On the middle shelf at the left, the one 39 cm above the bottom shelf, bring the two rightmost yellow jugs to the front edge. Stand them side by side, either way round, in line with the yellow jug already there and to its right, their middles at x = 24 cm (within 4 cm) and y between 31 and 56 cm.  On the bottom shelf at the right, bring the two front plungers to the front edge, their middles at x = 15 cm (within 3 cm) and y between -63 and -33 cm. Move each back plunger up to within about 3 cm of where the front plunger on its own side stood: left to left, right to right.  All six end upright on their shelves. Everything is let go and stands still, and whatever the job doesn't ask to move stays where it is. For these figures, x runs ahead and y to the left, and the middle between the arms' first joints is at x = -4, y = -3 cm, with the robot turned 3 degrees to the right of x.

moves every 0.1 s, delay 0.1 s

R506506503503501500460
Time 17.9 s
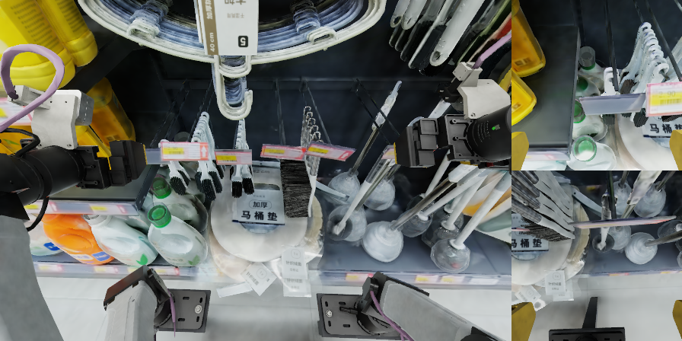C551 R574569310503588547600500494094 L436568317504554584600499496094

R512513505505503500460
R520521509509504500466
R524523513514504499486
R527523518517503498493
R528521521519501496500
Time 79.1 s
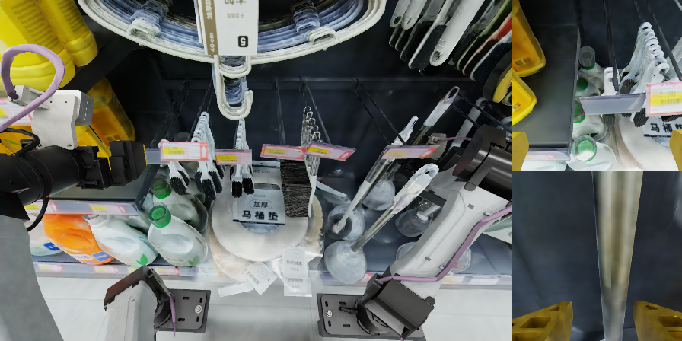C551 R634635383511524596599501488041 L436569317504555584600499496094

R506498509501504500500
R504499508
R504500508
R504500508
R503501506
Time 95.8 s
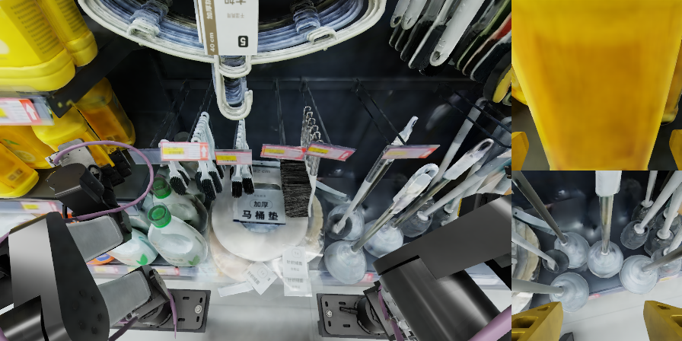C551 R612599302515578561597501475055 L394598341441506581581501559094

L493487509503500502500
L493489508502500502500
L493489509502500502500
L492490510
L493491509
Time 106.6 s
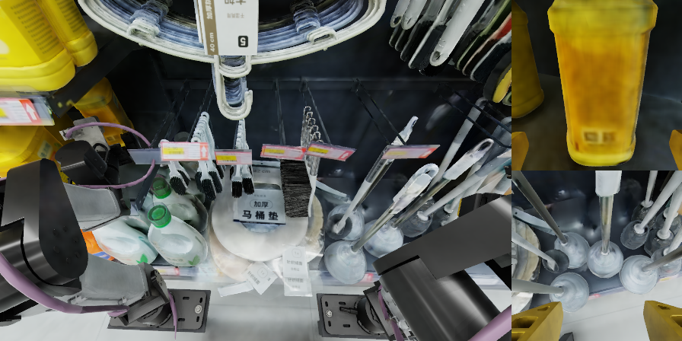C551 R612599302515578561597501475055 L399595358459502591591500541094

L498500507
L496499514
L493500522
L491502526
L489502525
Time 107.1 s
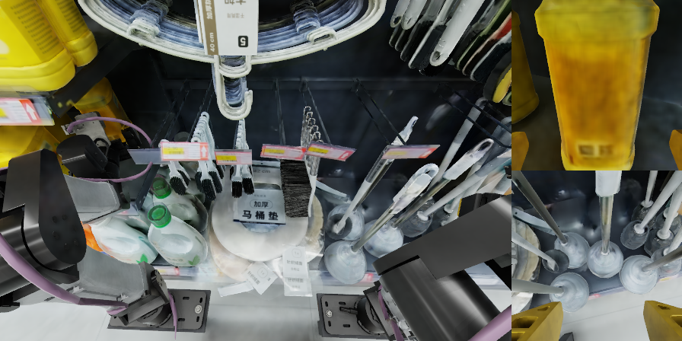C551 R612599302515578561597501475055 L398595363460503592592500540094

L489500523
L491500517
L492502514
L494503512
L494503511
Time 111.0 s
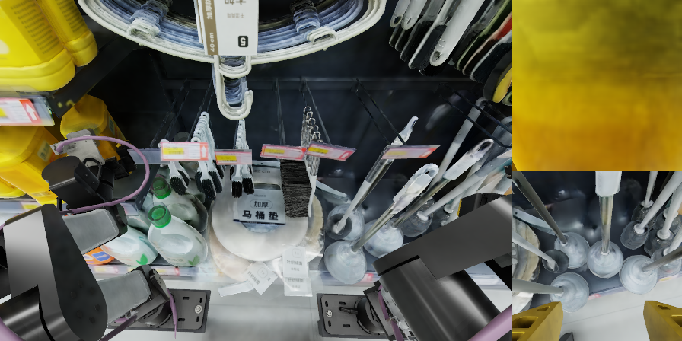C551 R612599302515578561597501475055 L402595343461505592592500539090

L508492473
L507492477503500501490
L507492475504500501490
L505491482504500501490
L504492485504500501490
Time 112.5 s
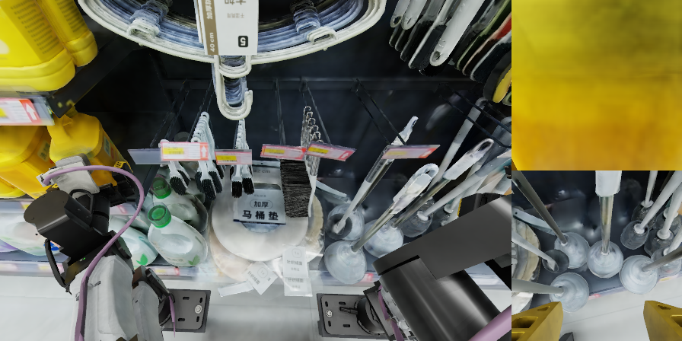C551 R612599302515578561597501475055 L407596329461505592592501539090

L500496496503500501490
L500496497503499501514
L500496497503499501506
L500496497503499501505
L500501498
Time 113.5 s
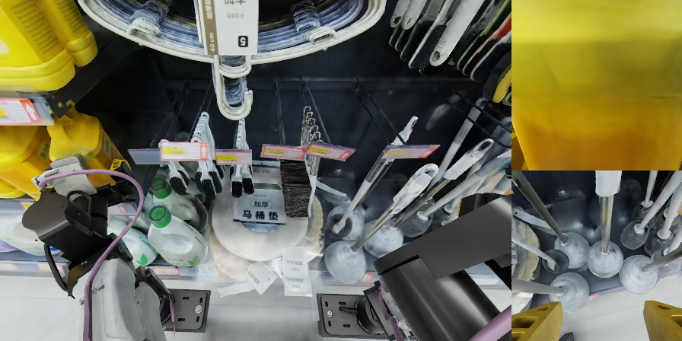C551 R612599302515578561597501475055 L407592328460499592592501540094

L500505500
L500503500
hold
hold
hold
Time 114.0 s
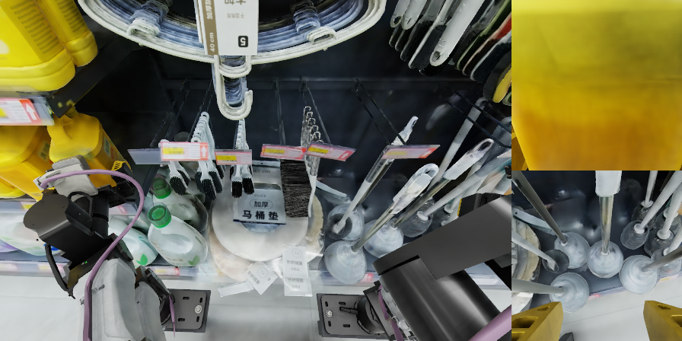C551 R612599302515578561597501475055 L407594328460501592592500540094

hold
L503498493
L505497486
L510497477
L513499472498501499500
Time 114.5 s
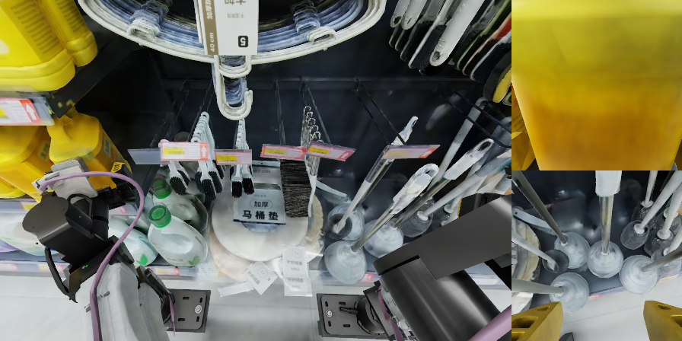C551 R612599302515578561597501475055 L408593325459499591591501541094

L516500473493501495500
L518500477487502491500
L520490482482503488500
L521482484479502488500
L519484488479503487500
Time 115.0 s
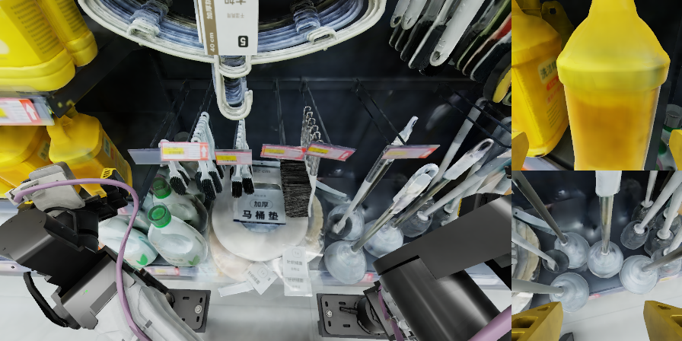C551 R612599302515578561597501475055 L412582313454507589589502546094

L515492491478502487500
L510505494483501489500
L507510496489501493500
L504510497494501497500
L502504497497500500500
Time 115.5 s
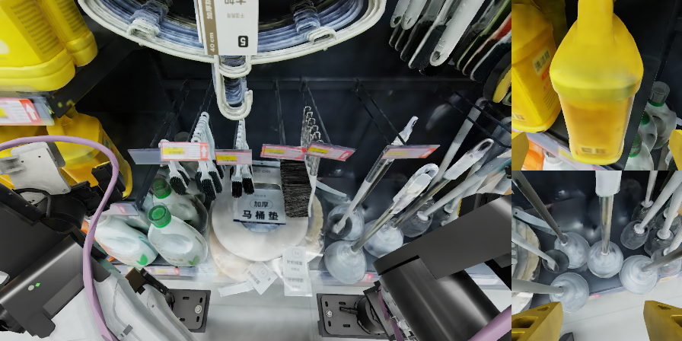C551 R612599302515578561597501475055 L416580311458528587590498544094

L502499499
L501497499
L500496499
L501495500
L501495500
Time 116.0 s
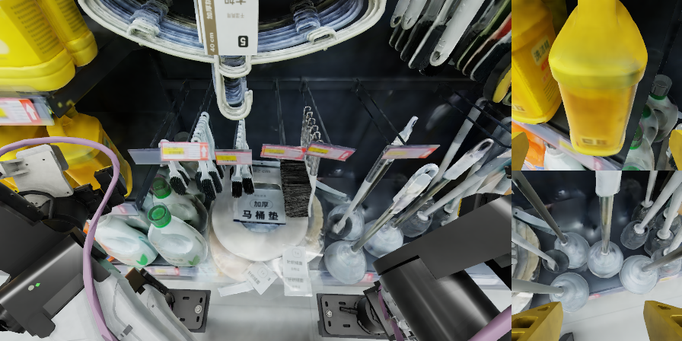C551 R612599302515578561597501475055 L416581311458530586590500544094

L501495500
L501496500
L501497501
L501498500
hold
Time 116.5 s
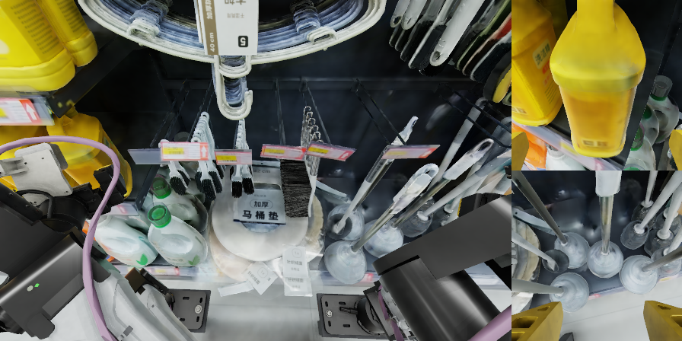C551 R612599302515578561597501475055 L416580311458529586590500544094

hold
hold
hold
hold
hold
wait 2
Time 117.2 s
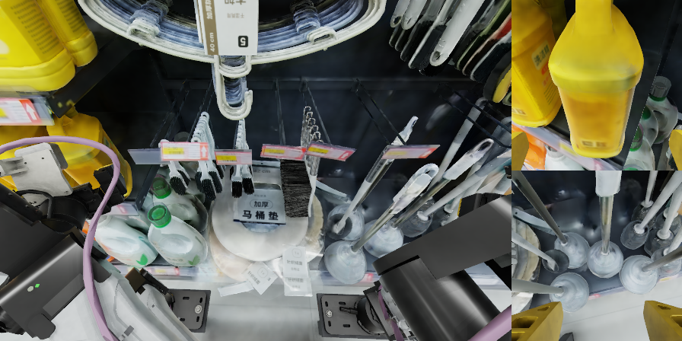C551 R612599302515578561597501475055 L416580311458528586590500544094

hold
hold
hold
hold
hold
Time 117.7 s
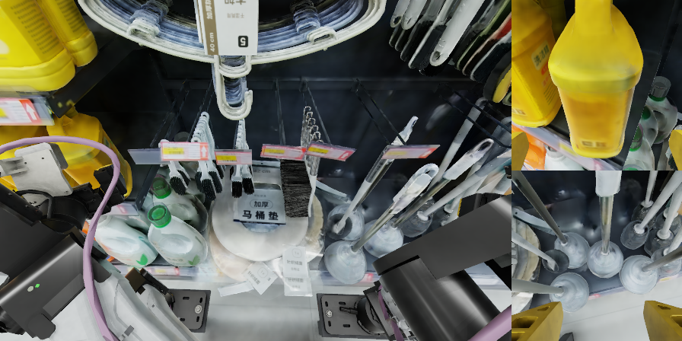C551 R612599302515578561597501475055 L416580311458528586590500544094

hold
hold
hold
hold
hold
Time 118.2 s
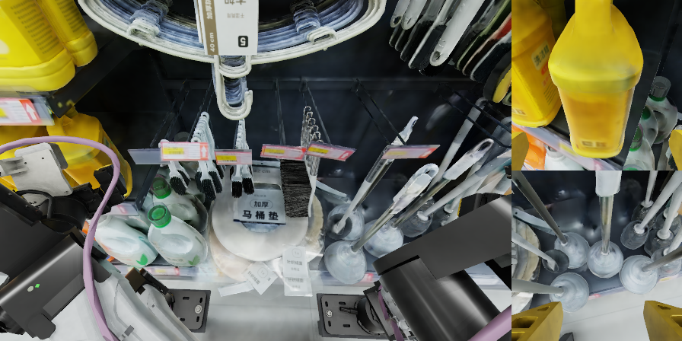C551 R612599302515578561597501475055 L416580311458528586590500544094

done
